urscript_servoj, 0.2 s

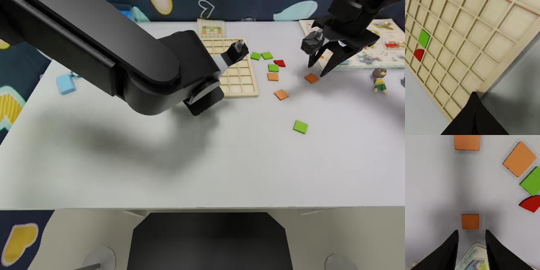R joints -94 43 99 -81 -55 80 50, 558 -246 32, 0 1 -100, 86 51 0, 34. L joints 98 -15 -122 128 75 65 -60, 495 39 19, 53 -1 -85, -71 -55 -44, 0. Torso joints 179. Base. Camera 217 25 320, 49 0 -87, 0 -100 0
servoj([-1.6413, 0.7466, 1.7341, -1.4189, -0.9623, 1.3987, 0.8744]) # right
rq_move(169) # right
servoj([1.7069, -0.2560, -2.1245, 2.2267, 1.3083, 1.1372, -1.0444]) # left
rq_move(255) # left
set_torso([0.179])
set_base([0.000, 0.000, 0.0000])

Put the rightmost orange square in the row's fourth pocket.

servoj([-1.6415, 0.7466, 1.7341, -1.4298, -0.9615, 1.3981, 0.8744]) # right
rq_move(166) # right
servoj([1.7026, -0.2589, -2.1245, 2.2175, 1.3164, 1.1336, -1.0501]) # left
set_base([0.000, 0.000, -0.0001])
